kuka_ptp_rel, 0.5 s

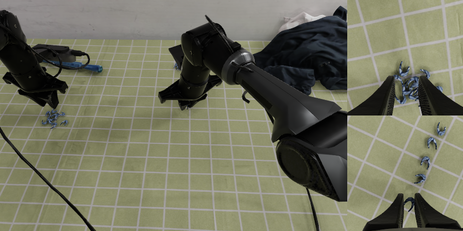R joints 32 147 -140 -4 67 9, 507 -9 35, 30 12 -95, 39 -92 1, 13. L joints 7 134 -116 -7 67 20, 510 320 42, 16 -5 -99, -25 -97 0, 23. Camera 11 18 525, 68 0 -73, 0 -100 -1

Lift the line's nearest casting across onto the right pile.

R: PTP_REL {A1 -0.13, A2 0.03, A3 0.00, A4 -0.04, A5 0.06, A6 -0.12}
R: GRIP(0.0)
L: PTP_REL {A1 -0.02, A2 0.13, A3 -0.28, A4 0.01, A5 0.20, A6 -0.02}
L: GRIP(23.8)
